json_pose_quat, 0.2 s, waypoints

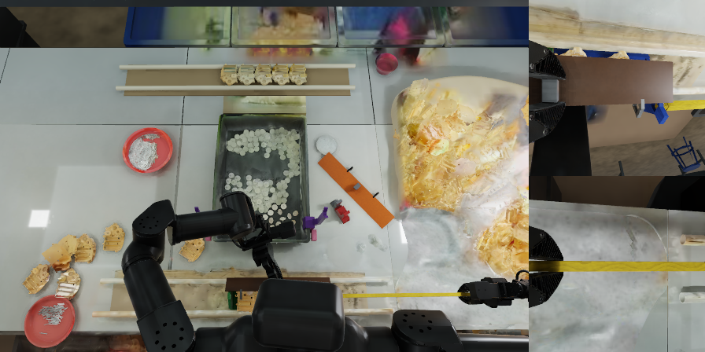R 133 -606 91, -1 25 -97, 100 1 -1, 12. L 175 8 100, -65 -40 -65, -71 0 70, 26. Camera 74 59 1389, 35 0 -94, 0 -100 0
{"right": {"position": [0.133, -0.606, 0.091], "rotation": [0.094, -0.699, -0.704, -0.088], "gripper": 0.012}, "left": {"position": [0.175, 0.008, 0.100], "rotation": [0.396, 0.694, -0.587, -0.130], "gripper": 0.026}}

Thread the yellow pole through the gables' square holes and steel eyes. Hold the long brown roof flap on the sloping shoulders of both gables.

{"right": {"position": [0.135, -0.600, 0.091], "rotation": [0.093, -0.698, -0.705, -0.090], "gripper": 0.000}, "left": {"gripper": 0.000}}
